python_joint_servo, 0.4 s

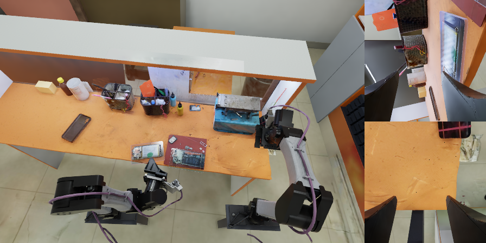R joints -11 80 62 -48 -2 -5, 287 -361 132, 40 -3 -91, -9 -100 0, 64. L joints -81 83 9 38 -67 57, 196 146 89, 96 -17 -23, -22 6 -97, 56. Camera -81 -6 955, 51 2 -86, 4 -100 -1
right.servo_j([-0.186, 1.396, 1.082, -0.842, -0.038, -0.089])
right.gripper.move(0.064)
left.servo_j([-1.418, 1.453, 0.157, 0.659, -1.170, 0.992])
left.gripper.move(0.056)

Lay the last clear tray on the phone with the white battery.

finish()
